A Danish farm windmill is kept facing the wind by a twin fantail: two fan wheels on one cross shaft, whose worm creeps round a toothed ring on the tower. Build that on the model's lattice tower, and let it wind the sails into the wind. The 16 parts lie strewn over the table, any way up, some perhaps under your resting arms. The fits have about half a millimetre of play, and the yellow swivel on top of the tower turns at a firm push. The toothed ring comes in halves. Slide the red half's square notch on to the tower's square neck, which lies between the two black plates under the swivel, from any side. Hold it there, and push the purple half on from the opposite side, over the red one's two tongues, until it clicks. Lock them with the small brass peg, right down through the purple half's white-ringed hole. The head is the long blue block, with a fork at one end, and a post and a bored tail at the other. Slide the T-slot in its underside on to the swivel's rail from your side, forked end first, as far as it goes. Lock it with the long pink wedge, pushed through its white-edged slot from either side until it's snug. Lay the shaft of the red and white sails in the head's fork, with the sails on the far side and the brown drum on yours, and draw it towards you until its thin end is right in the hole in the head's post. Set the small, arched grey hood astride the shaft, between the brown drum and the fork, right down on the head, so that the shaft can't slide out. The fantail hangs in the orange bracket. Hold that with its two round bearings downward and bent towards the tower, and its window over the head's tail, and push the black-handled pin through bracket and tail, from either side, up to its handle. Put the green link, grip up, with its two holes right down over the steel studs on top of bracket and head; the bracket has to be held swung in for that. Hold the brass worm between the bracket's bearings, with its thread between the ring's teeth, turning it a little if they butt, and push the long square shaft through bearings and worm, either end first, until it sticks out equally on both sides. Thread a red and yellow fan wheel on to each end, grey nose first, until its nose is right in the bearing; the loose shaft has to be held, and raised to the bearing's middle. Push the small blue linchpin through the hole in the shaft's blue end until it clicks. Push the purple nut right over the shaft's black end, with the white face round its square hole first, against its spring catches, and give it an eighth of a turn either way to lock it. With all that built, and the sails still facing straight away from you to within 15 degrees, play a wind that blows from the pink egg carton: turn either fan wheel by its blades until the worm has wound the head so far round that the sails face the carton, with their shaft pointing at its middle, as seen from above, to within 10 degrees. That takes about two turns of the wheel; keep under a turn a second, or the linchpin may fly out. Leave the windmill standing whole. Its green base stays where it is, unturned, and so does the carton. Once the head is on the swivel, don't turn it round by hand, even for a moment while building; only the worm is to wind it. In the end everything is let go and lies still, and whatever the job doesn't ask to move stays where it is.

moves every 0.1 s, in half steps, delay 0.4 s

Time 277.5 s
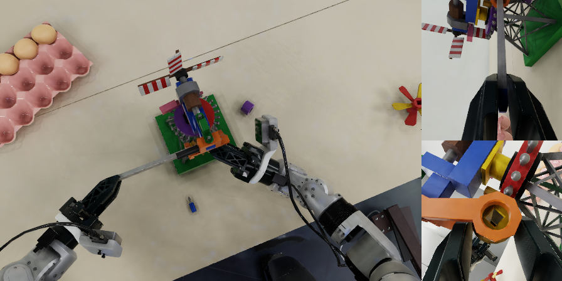C574 R493679303412464531481587546033e562678256 L460680288562513577508597476008e447654221

hold
hold
hold
R500500500500500500519
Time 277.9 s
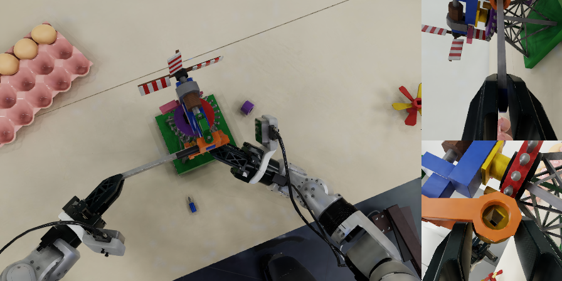C574 R493679303412464531481587546033e562678256 L461680288562513577508597476008e447655220

R500500500500500500519
R500500500500500500516
L502496501
L502496501
L499496502
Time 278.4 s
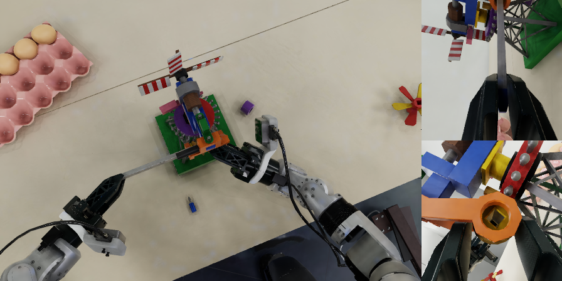C574 R493679303412464531481587546041e562678256 L461680288562514577508597476008e447655220

L499496502
L502496501
L506496502
L510498502500498500493
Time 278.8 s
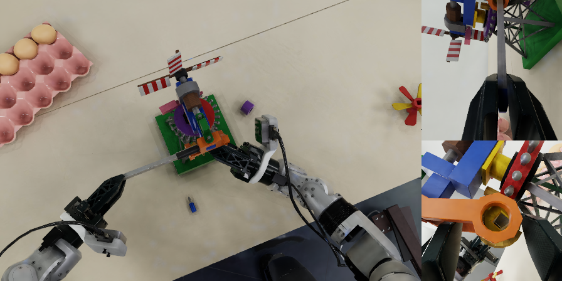C574 R493679303412464531481587546050e562678256 L462681288562514577508597476008e447655220

L508500501
L512498502
L515498506
L515498506
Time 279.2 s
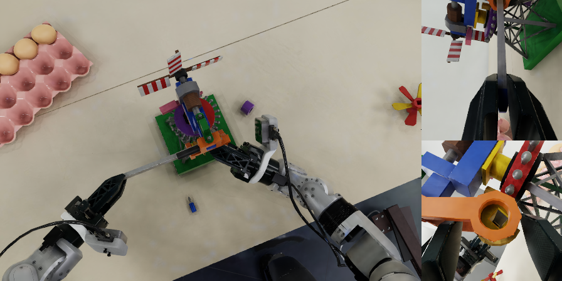C574 R493679303412464531481587546050e562678256 L462680288562514577508597476008e447655219

L512498507
L514498508
L515500506
L518502505
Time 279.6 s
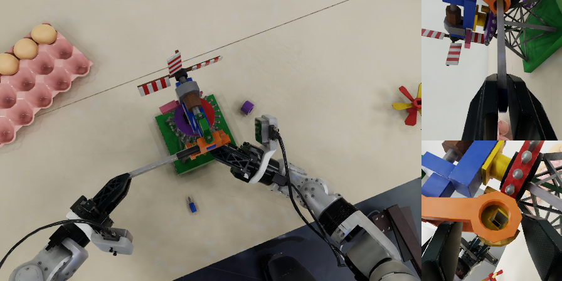C574 R493679303412464531481587546050e562678256 L464680289561514578509597476008e447655218

L519500507
L517500506
L517500506
L517500506
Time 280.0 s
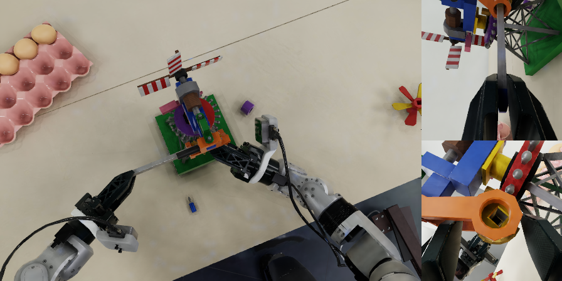C574 R493679303412464531481587546050e562678256 L466680290561514578508597476008e447655218

L517500506
L518500505
L519500505
L519500505
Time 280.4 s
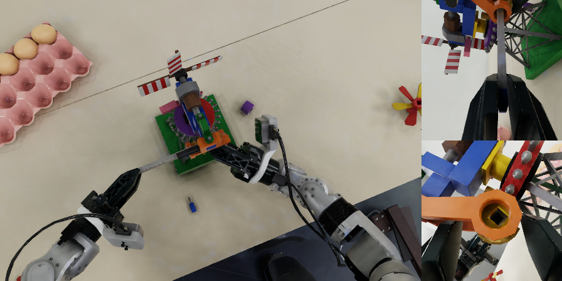C574 R493679303412464531481587546050e562678256 L468680291561514578508597476008e447656218

L519500507
L519500507
L519500507
L519500505
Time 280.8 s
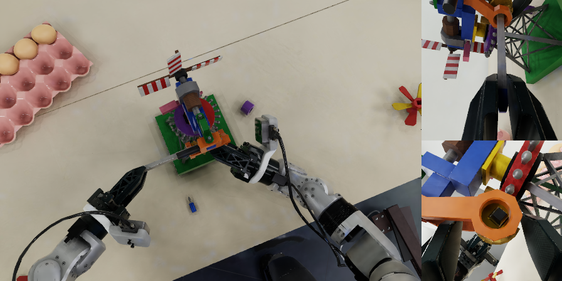C574 R493679303412464531481587546050e562678256 L471680292561514578508597476008e448657218

L519500505
L519500505
L519500505
L521500506
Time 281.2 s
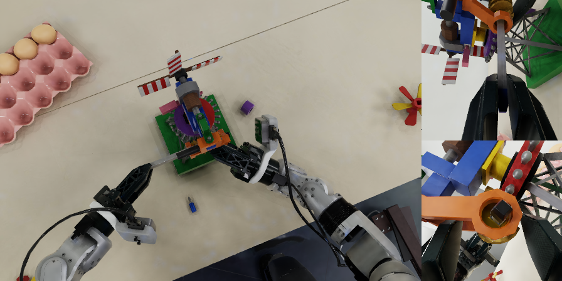C574 R493679303412464531481587546050e562678256 L473680293561514578508597476008e448657218

L519500505
L519500505
L521502506
L519500505
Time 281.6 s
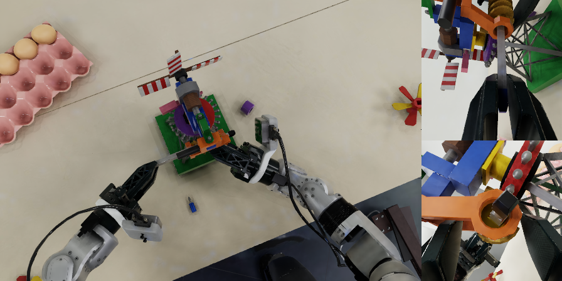C574 R493679303412464531481587546050e562678256 L475680294561514578508597476008e448658218

L519500505
L521500506
L521500506
L521500506
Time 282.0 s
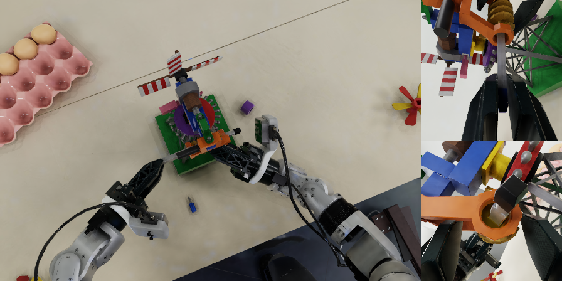C574 R493679303412464531481587546050e562678256 L478680295561514578508597476008e449659219

L521500506
L521500506
L516500504
L510498502
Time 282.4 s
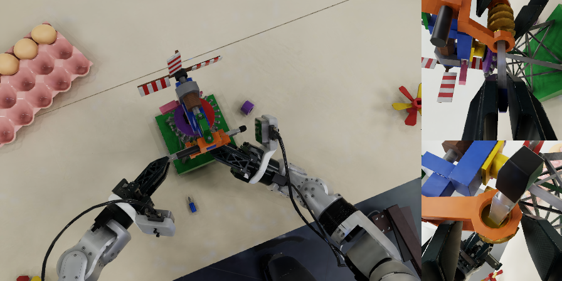C574 R493679303412464531481587546050e562678256 L480680296561514578509597476008e450660219

L508498501
L508498501
L508500501
L508500501
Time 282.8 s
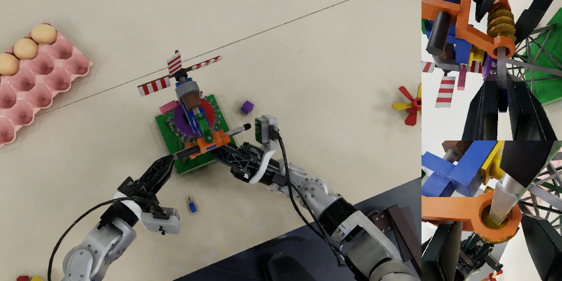C574 R493679303412464531481587546050e562678256 L482680296561514578509597476008e450661220

L506500500
L504500500
hold
hold
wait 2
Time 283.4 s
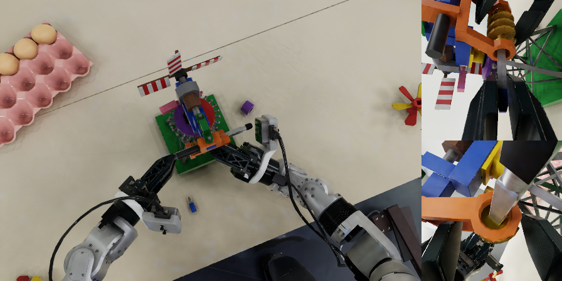C574 R493679303412464531481587546050e562678256 L483680297561514578509597476008e450661220

L501500498503502497493
L501500496502502494493
R524510492
R547520484
R565516471506498496500 L496502500
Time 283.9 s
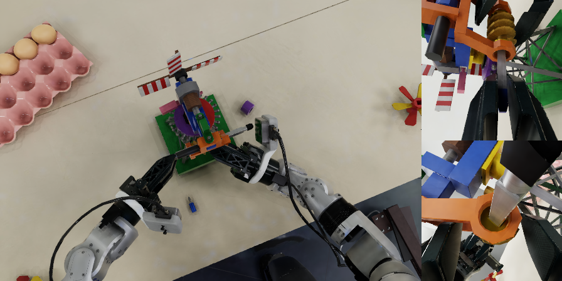C574 R493679303412464531481587546050e562678256 L483680297561514578509597476008e450661220

R567506466511496494500 L496504500
R554496471511494494500 L496502500
R527476474518490486500
R512462475526488478500
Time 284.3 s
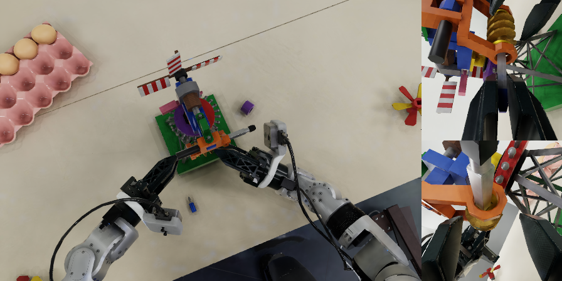C574 R499683301412466532483587546050e566678254 L484680296563512577510597477008e450661220

R504456474532486472500
R500456477530486471500
R505466482531486469500
R509476486529486468500
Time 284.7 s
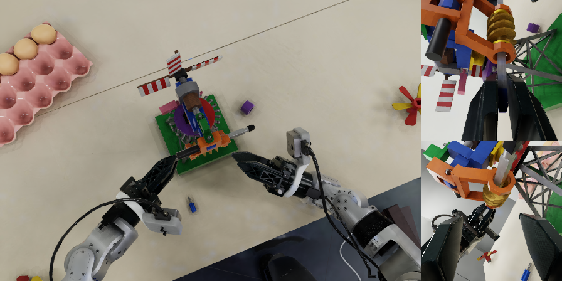C574 R508682296408470526487584552050e575676251 L483680296562512577511597477008e451661220

R514488492527486468484
R516492498527486468484
R519498501527486468491
R523504502527486468500
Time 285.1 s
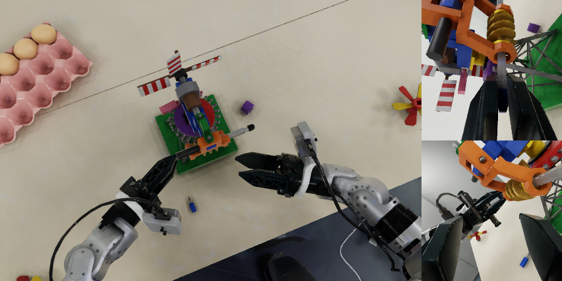C574 R508676291402485512496575566050e582670253 L483680296562511577511597477008e451661220

R526508506527484468500
R528510506526484465500
R529514509526486465500
R531518508524486464500
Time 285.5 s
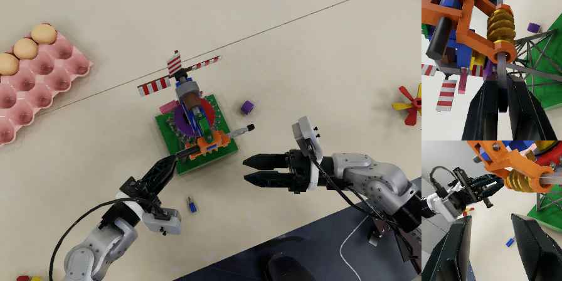C574 R512676290400507499504562579035e587662257 L483680296562511577511597477008e451661220

R532520510526486465500
R534520513524484464500
R537520514524486464500
R540520518525486462500
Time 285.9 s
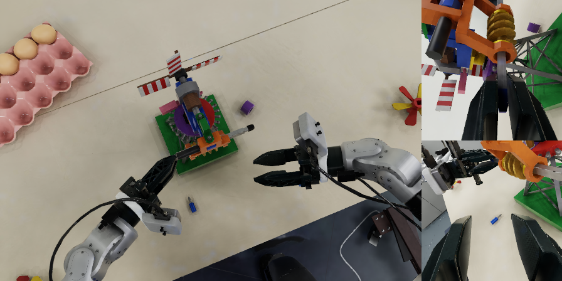C574 R516678290404528491506548588035e589655261 L483680296562511577511597477008e450661220

R546520520523488462500
R545516522523486462500
R550516526523488462500
R554516527523488462500
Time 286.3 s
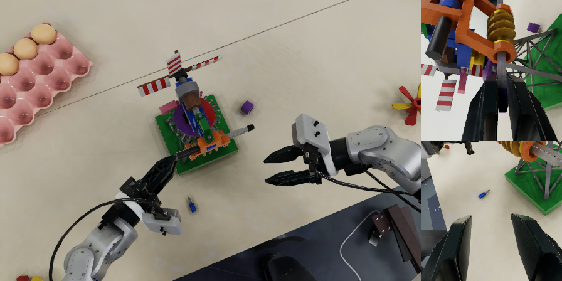C574 R521681291412546487504535593035e589650263 L483680296562512577511597477008e450661220

R558514528521488461500
R559512531522488459500
R562510534520490458500
R567510538520492458500
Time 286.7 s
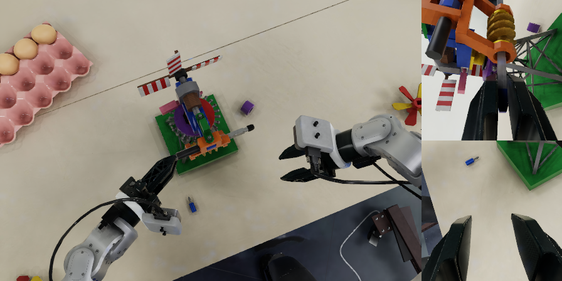C574 R528684293426566485501522597035e589645265 L483680296562512577511597477008e450661220

R570508540520492458500
R572508542521492457500
R573504543521492457500
R575502546519492456500
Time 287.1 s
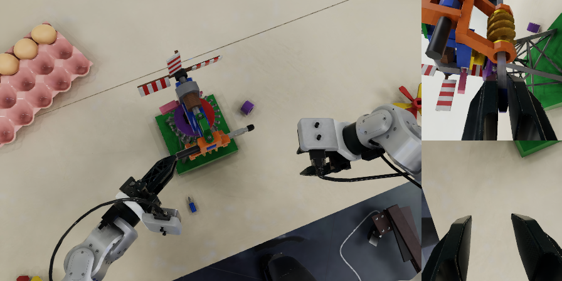C574 R537687296445583487494512599035e589641266 L483680296562512577511597477008e450661220

R576500546519492456500
R576500546519492456500
R575500544518492458500
R576498546519494456500
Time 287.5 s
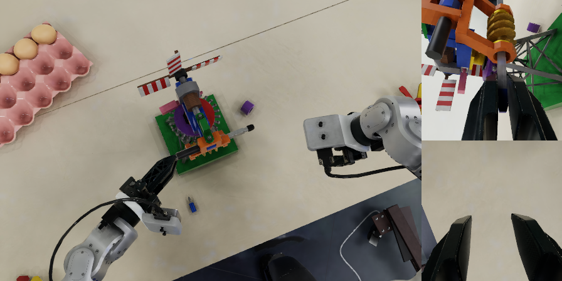C574 R548689301468594492487504599035e588638268 L483680296562512577511597477008e450661220

R575496546519494456500
R574496548519494456500
R573494545519494456500
R572492547519494456500
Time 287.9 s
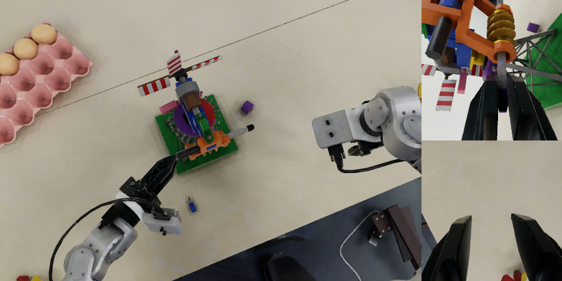C574 R560690306494600499480500598035e587637269 L483680296562512577511597477008e450661220

R570490546519494456500
R568490545519494456500
R565490544518496453500
R560488544518498453500
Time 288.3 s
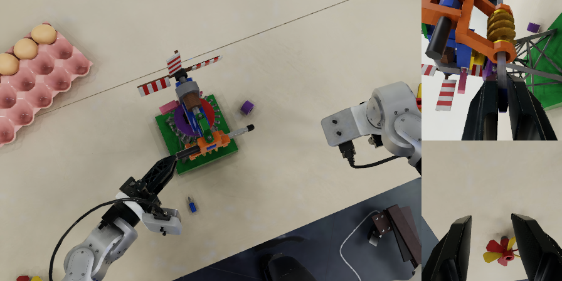C574 R571691312519598508472498596035e585637270 L483680296562512577511597477008e450661220

R555486542517500455500
R552486537517502461500e479502516
R545486532515504467500e482498514
R535486522512504479500
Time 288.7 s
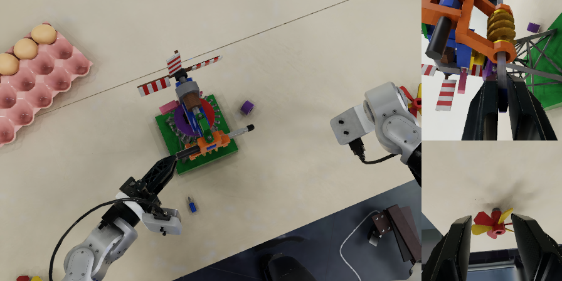C574 R580692318543589516465499594035e583638272 L483680296562512577511597477008e450661220

R530492516509504486500
R526492516510504491500
R528494517509504493500
R526496516507504492500
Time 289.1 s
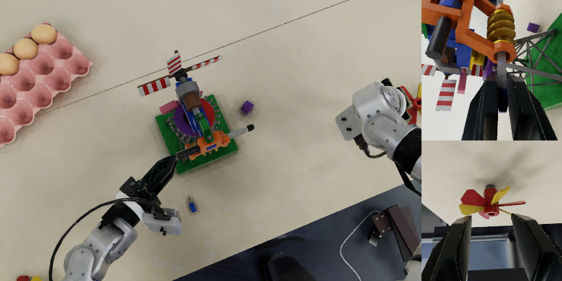C574 R586692323560577522464502593035e579640275 L483680296562512577511597477008e450661220

R526496516507504492500
R524498516507502492500
R523494513507502494500
R517490511506502496500
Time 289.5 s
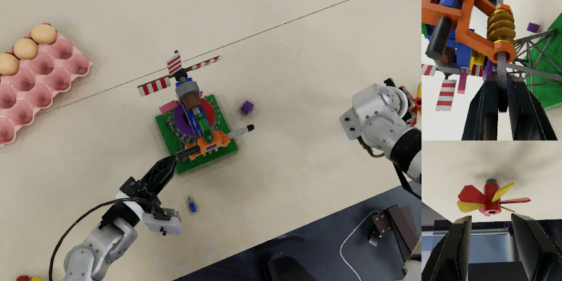C574 R589693324563574523464502593035e579641275 L483680296562512577511597477008e450661220

R514488509506504496500
R512488509505504498500
R512488509505504498500
R512486509507504498500
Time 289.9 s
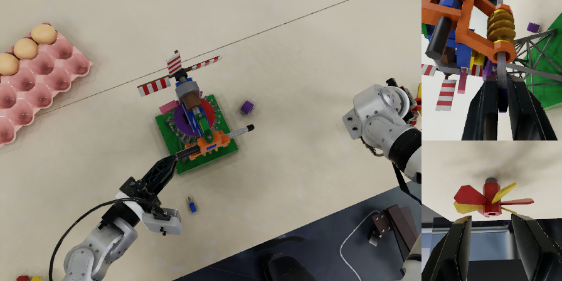C574 R591694325565572524464502593035e578642275 L483680296562512577511597477008e450661220

R508488507507502498500
R503492508
R502494505
hold
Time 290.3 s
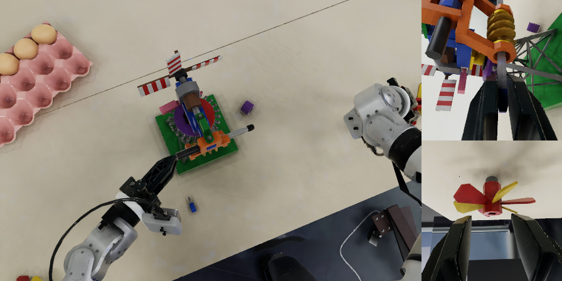C574 R592694325566572523464502593035e578642276 L483680296562512577511597477008e450661220

hold
hold
R496492499512500509500
R495484496523500519500
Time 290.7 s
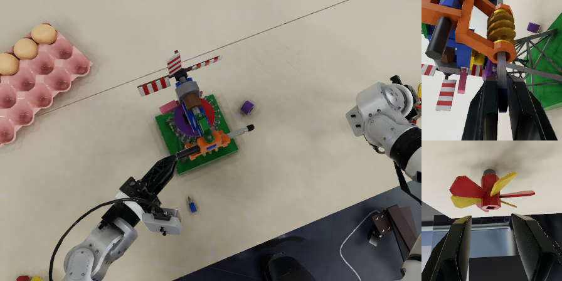C574 R593693326566571525465500594035e579642275 L483680296562512577511597477008e450661220

R490486494530498527500
R481496493531496531500
R479500494531496531500
R479502494532498529500
R481502495532498529500
R483502494534498530500
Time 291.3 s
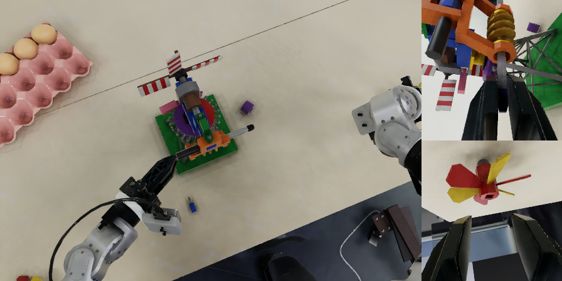C574 R593690326559573535466484592035e583639272 L483680296562512577511597477008e450661220

R485502494534498530482
R482504495533498532482
R484504496534498530490
R484504496535500531500
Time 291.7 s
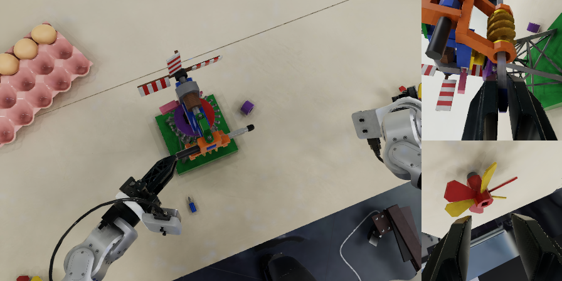C574 R592690324547573550469461586035e588638267 L483680296562512577511597477008e450661220

R484506498535500531500
R485506499535500531500
R484514498534498530500
R482518497532496529500
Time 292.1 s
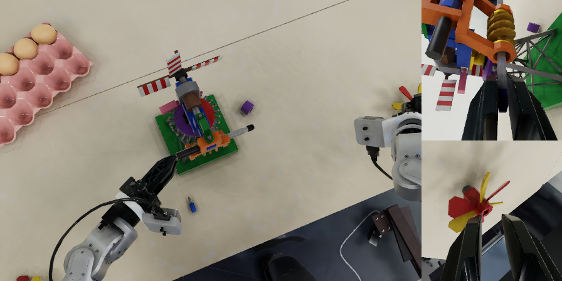C574 R590692323534568565476440576018e592639262 L483680296562512577511597477008e450661220

R487512501522498521500
R495508507514500514500
R498508510508500507500
R502516507
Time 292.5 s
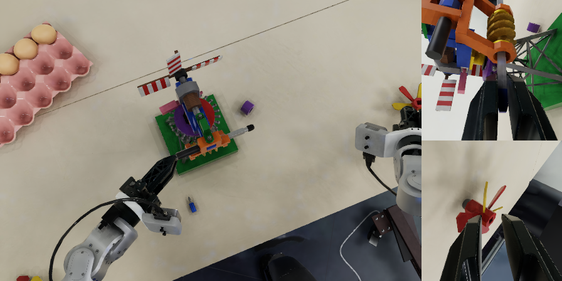C574 R589694322524558578487422562018e595642258 L483680296562512577511597477008e450661220

R502516507501500503500
R502516507501498503500
R501516503
R500512500
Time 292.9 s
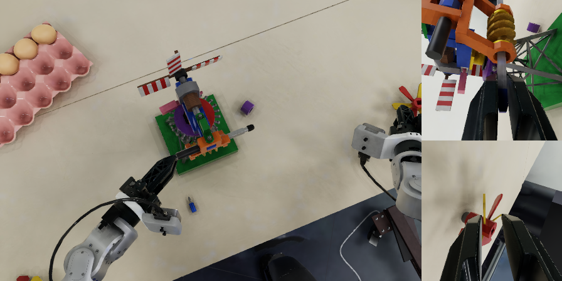C574 R588695324519552583494416554018e595645256 L483680296562512577511597477008e450661220

R499508497
R500508496
R498506495
R498506495
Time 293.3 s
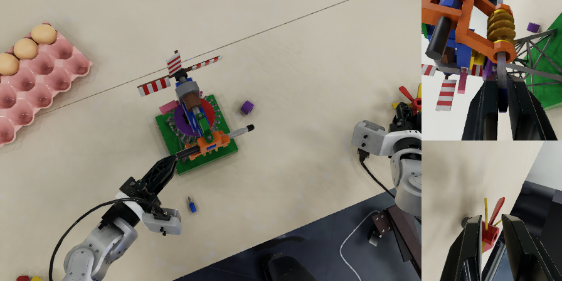C574 R588697326518551584495415553018e594647257 L483680296562512577511597477008e450661220

R498506495
R498506495
R500506496
R499504497
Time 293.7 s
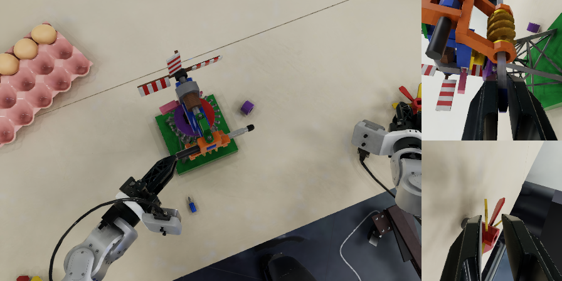C574 R588697326518551584495415553018e594648257 L483680296562512577511597477008e450661220

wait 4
R503508510
R504514519502500501500
R506514524
R509508516
R508506514
